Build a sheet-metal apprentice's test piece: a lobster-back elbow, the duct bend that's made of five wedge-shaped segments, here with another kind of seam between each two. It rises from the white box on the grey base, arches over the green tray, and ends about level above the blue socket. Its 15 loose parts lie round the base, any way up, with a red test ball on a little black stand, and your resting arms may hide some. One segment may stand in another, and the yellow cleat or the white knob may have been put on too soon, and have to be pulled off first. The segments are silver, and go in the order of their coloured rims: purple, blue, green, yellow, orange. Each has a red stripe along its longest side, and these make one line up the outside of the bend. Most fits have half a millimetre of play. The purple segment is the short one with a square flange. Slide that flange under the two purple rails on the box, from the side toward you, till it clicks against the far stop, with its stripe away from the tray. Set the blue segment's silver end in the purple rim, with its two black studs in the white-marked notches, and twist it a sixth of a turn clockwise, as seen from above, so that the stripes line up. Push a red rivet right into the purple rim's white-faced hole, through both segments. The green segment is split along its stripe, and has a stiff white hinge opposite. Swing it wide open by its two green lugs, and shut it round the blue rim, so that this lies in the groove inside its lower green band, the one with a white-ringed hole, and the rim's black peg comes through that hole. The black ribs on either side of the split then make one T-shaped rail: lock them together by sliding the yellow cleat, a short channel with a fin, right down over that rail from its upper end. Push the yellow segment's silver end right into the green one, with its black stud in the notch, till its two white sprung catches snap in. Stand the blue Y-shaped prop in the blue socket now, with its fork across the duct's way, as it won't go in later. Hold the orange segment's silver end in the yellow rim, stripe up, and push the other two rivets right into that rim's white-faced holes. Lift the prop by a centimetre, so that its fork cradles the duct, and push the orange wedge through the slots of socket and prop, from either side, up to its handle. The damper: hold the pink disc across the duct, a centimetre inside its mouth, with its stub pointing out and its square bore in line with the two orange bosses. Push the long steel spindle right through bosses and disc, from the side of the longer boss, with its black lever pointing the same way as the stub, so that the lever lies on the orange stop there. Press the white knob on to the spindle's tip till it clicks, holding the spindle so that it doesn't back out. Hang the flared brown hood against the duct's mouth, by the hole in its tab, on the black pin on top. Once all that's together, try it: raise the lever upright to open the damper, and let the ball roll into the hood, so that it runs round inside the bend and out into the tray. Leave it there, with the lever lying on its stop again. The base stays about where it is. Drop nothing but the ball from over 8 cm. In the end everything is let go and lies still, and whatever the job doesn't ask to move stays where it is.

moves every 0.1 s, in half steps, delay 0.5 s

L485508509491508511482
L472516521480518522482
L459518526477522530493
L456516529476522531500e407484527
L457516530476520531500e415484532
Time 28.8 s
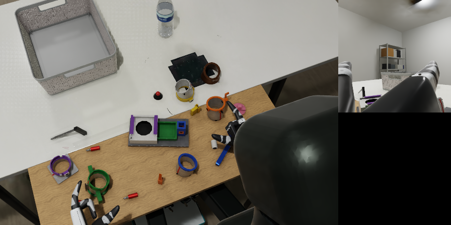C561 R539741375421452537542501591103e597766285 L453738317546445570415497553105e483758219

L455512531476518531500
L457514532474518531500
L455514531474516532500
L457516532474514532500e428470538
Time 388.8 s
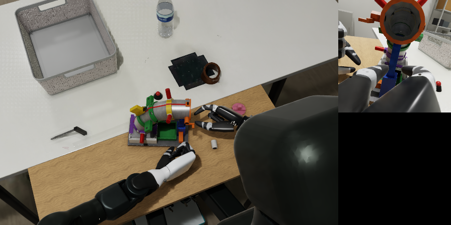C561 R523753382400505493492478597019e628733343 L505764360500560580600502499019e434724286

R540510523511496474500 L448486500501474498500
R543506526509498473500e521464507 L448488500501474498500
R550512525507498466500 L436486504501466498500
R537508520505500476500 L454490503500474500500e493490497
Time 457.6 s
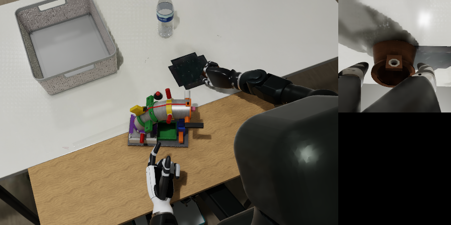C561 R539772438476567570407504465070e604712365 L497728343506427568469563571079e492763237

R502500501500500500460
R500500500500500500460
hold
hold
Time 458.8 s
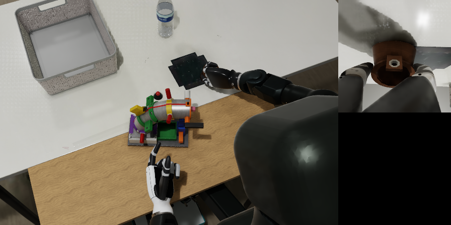C561 R539772437476568569407504463059e605710365 L497728344507428569469564570079e492763239

R499416482489490515490
R495418476489490517490e529438503
R494420474489488517490e525438502 Le478498506
R492416473491486516490 Le473498508
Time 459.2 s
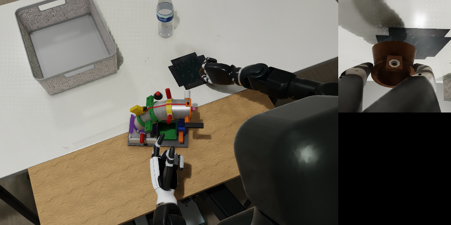C561 R536759433471569566409500459059e610703366 L500724349507428569470565570079e491764245

R491416470490488520490
R491430468488490519490
R491436464487490521490
R489436459486488523490e520464493
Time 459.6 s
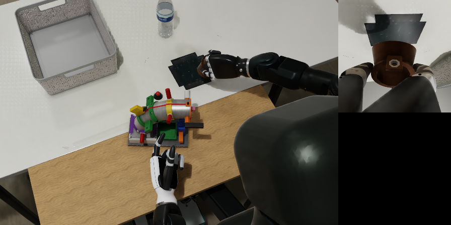C561 R535747427459572556413487453059e615695367 L500724348506428569470564570079e488764245

R491444464487490521490e515464495
R490442468492490520490 Le482498506
R484434461489490526490 Le482498506
R487448462489492521490
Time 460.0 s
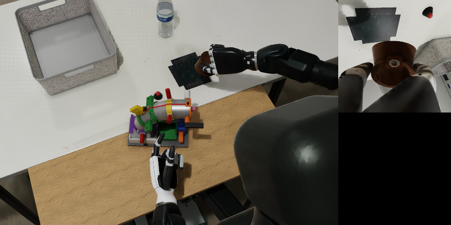C561 R532734420445570546420471448059e619688366 L500723348507428569469564571079e486764246

R488454461488494523490
R487454453486492529490
R490466461490494524490e514498493
R491474459490496524490e516502493
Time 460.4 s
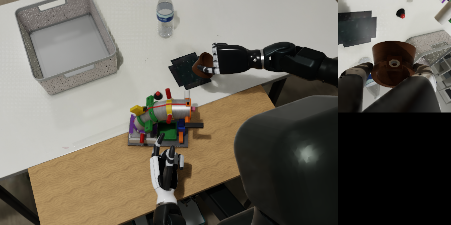C561 R529724412432565534430455445059e622685365 L500723348507427568470564571079e485764246

R484466448487494527490
R486468455490494524490
R486474455490498524490
R483476446487500531490
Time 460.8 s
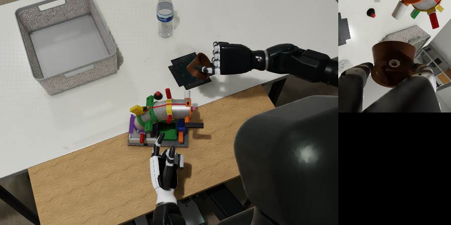C561 R525715404420554526441439446059e625685364 L500723348507427568470564571079e484764247

R489484454490498524490
R487496452488500523490
R482486445487502531490
R484492450490500524490e503566488 Le490498504
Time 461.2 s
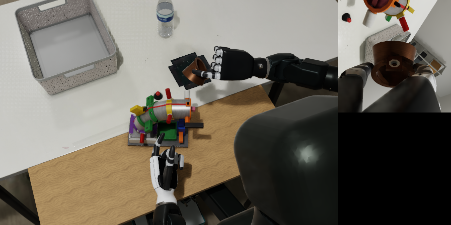C561 R522710396412544520452429448059e626687363 L500723348507427568470564571079e484764247

R481504447488502523490e497586481 Le490498504
R478506437487506531490
R482516445488502523490
R479518441488502523490
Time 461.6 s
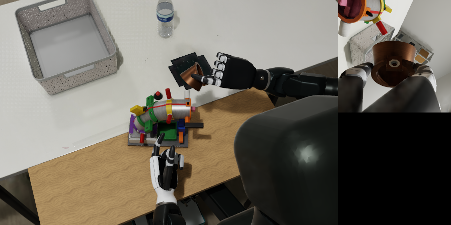C561 R519705386405524520469417453059e628695361 L500723348507427568470564571079e483763247

R476508438492510531490e465646442
R481510447490506524490e470632442
R479540441482506523490
R479542441488512523490
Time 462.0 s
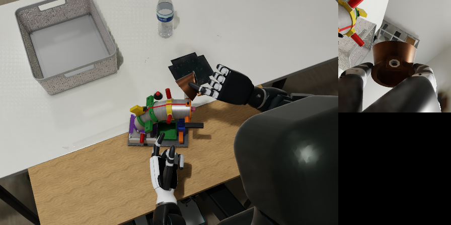C561 R516704378403511521481412457059e627707358 L500723348507427568470564571079e482763247

R478530443489510526490
R480538453488506519490
R487534469489508515490e461578417
R491530479493508512490e467564424
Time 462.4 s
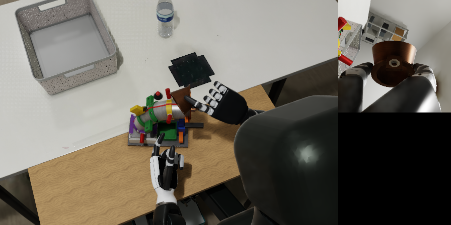C561 R513705369404496526493409459059e622728350 L500723348507427568470564571079e482763247

R493526480494504510490
R492524484495502507490
R496516490498504506490e477534445
R497512490498504506490e475536440
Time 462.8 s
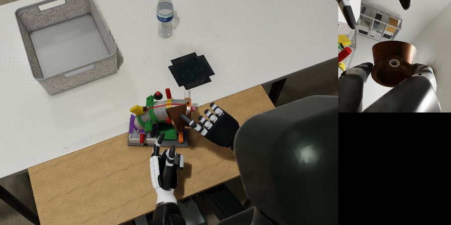C561 R510711360407485533501408462059e614746336 L500723348507427568470564571079e482763247

R496514490496504505490
R495516487496502505490
R497512490e476524449
R498506495e481520457
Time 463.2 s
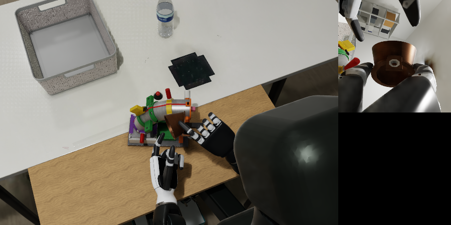C561 R508715357409480537504408462059e609755325 L500723348507427568470564571079e482763247

R499506497
hold
hold
hold
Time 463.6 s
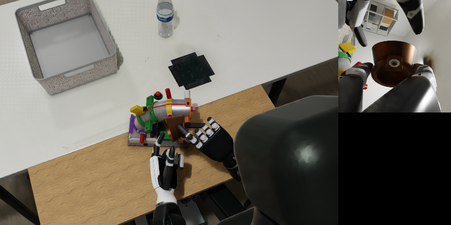C561 R508717355410479539506407463059e606759318 L500723348507427568470564571079e482763247

hold
hold
hold
L503490510499500497500
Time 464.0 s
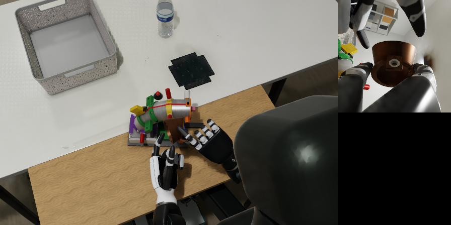C561 R508718354411478539507407464059e604761314 L500723348507427568470564571079e482763247

L505482519497500497500
L509472525497500497500
L511466526
L507474516e496498535
L502484505e491498518
L502492501
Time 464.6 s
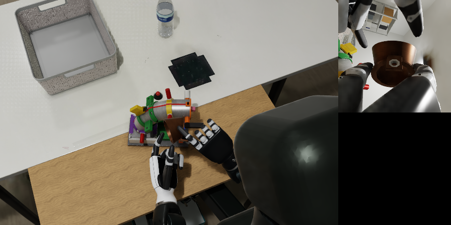C561 R508718354411478539507407464059e604761314 L500724350506429570470566569079e483763249

hold
hold
hold
hold
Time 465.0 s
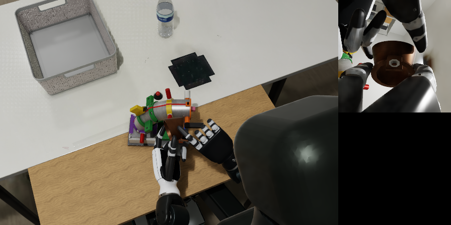C561 R508718354411478539507407464059e604761314 L501719353505429571471567569079e483763255

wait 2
L500500500500500500460
L500500500500500500460
L500500500500500500460
L500500500500500500460
L500500500500500500460
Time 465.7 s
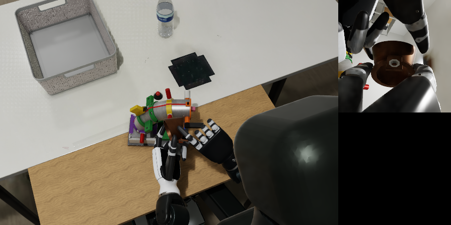C561 R508718354411478539507407464059e604761314 L501719353505429570471566569079e483763256

hold
hold
hold
hold
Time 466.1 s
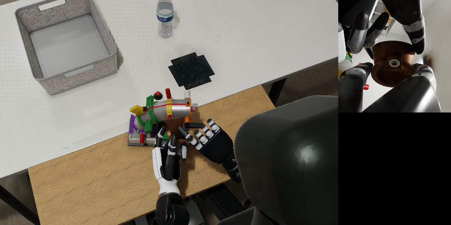C561 R508718354411478539507407464059e604761314 L501719353505429570471566569070e483763256

R500500500500502500520
R500500500500500500520
R500500500500500500516
R500500500500500500505
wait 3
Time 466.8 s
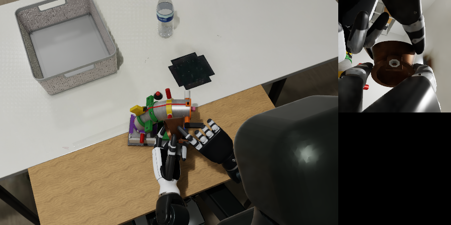C561 R508718354411478539507407463064e604761314 L501719353505429570471566569070e483763256

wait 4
R510504491
R519506486
R522508483e505514450
R517508485e497516445
R516506493
R512502492
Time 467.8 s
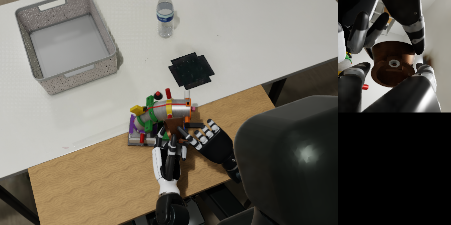C561 R508718354411478539507407464066e604761312 L501719353505429570471566569070e483763256

R516496498e500506474
R517496496e499506471
R517498496
R509500495
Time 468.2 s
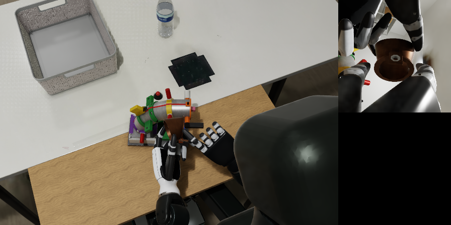C561 R511719352411478540506407463066e605763307 L501719353505429570471566569070e483763256

R504500500
hold
hold
R518490509493498497462
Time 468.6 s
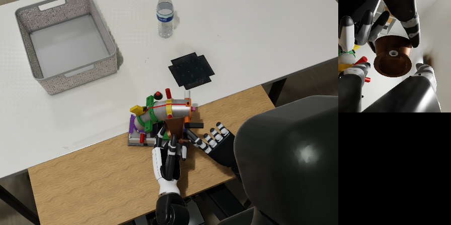C561 R514719352411478540506407464066e605763303 L501719353505429570471566569070e483763256

R534478523483496493462
R546472541479498489481
R547472549476496486500
R533476540483496489500
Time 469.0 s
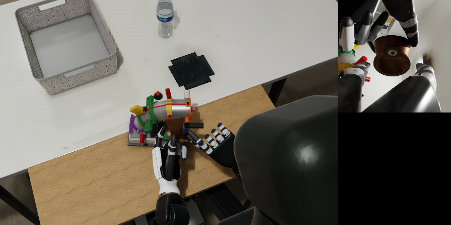C561 R514719352411478540507407464066e607763303 L501719353505429570471566569070e483763256

R529478546484496487500
R527486556473494482500
R520484541486498488500
R517486542488498487500
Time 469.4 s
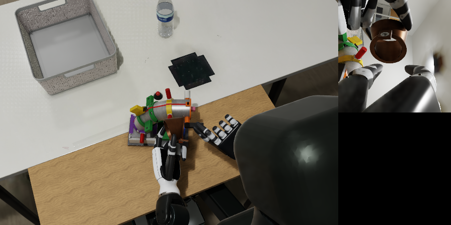C561 R522715358409490540503402482032e612761307 L501719353505429570471566569070e483763256

R515496554473496482500
R519496569470498479500
R519494570472500480500
R513502573470502479500
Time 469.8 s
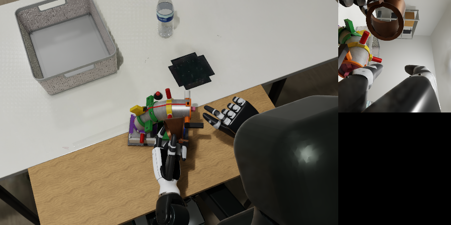C561 R526712367407502538496400496032e619756315 L501719353505429570471566569070e483763256

R509504573470504479500
R503508572471504482500
R499512571470506483500
R495522571466508484500
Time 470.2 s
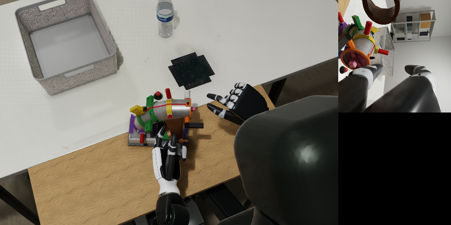C561 R529713376407521531484403519032e623748328 L501719353505429570471566569070e483763256

R487526568466506484500
R479532563467506484500
R475534561469508487500
R479522541479506493500e456490527
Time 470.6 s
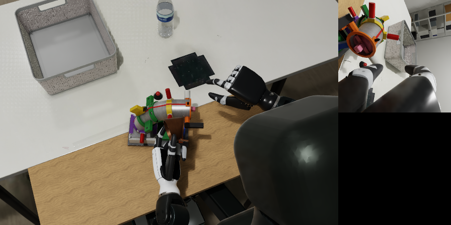C561 R530717389412540525472413541032e623740339 L501719353505429570471566569070e483763256

R473526534478506495500e450498521
R466540536474508496500
R465540538474508494500
R461544532478506495500
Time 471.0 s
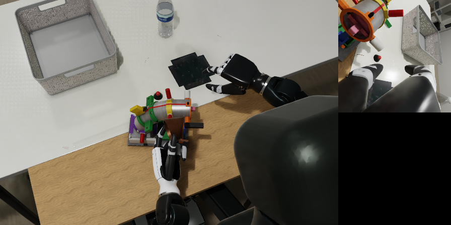C561 R528725401418555518466429562032e617735347 L501719353505429570471566569070e483763256

R457546532477508497500
R453554530475510498500
R449554524477508499500
R446556521480508501500
